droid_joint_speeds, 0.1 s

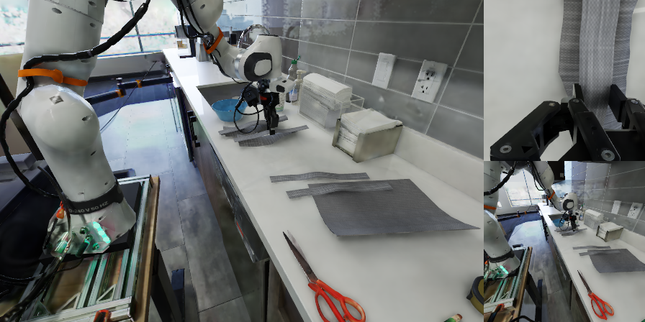R joints 32 27 -6 -112 2 143 28, 567 290 50, 6 2 -100, 5 100 2, 32. Camera 275 -537 475, 16 82 -55, 97 -22 -4

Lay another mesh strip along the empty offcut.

[0.01, 0.00, 0.00, -0.02, -0.01, 0.03, 0.01, 1.00]
